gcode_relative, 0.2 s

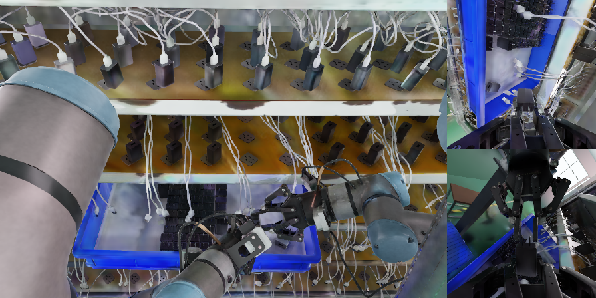R 350 -91 -29, 7 88 -47, 60 34 73, 37. L 310 -75 -3, 75 -48 -45, 58 16 80, 24. Camera -110 6 661, 71 -2 -70, -1 -100 1

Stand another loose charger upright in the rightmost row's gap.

T1 G91 G1 X0.0 Y0.0 Z0.0 A0.0 B0.0 C0.0 S0.4
T2 G91 G1 X0.9 Y-1.3 Z-0.5 A0.0 B0.0 C0.0 S23.7
